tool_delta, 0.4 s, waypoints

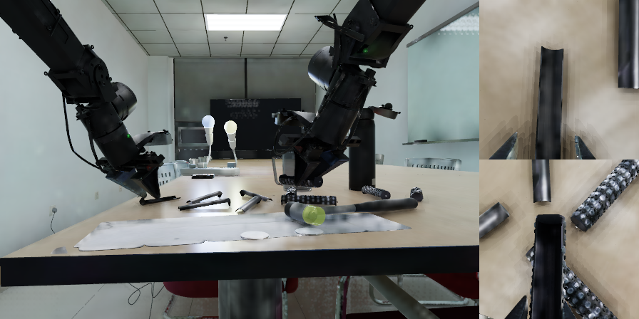R 117 44 543, -29 82 49, 87 1 49, 20. L -181 76 603, 33 82 47, 83 -1 -56, 36. Camera 97, 0 2 100, 100 1 0

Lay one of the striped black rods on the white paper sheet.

R499452494495501506480 L494500505500499500499
